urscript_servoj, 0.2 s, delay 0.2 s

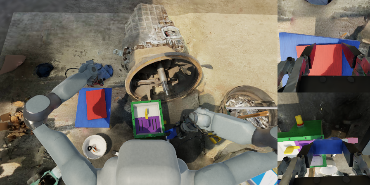R joints 27 23 -97 118 -151 26 37, 283 -184 260, -6 33 -94, -99 -10 3, 52. L joints -25 -47 86 -72 -144 40 -41, 587 307 264, 17 3 -99, 12 -99 -1, 52. Camera 7 17 1583, 38 1 -93, 2 -100 -1
servoj([0.4705, 0.3982, -1.6947, 2.0579, -2.6398, 0.4578, 0.6380]) # right
rq_move(124) # right
servoj([-0.4371, -0.8132, 1.5023, -1.2553, -2.5093, 0.7015, -0.7219]) # left
rq_move(124) # left

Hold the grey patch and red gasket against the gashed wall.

servoj([0.5348, 0.4272, -1.7730, 2.0771, -2.6321, 0.4743, 0.5981]) # right
rq_move(226) # right
servoj([-0.4758, -0.8391, 1.5835, -1.2153, -2.5537, 0.6976, -0.6744]) # left
rq_move(126) # left
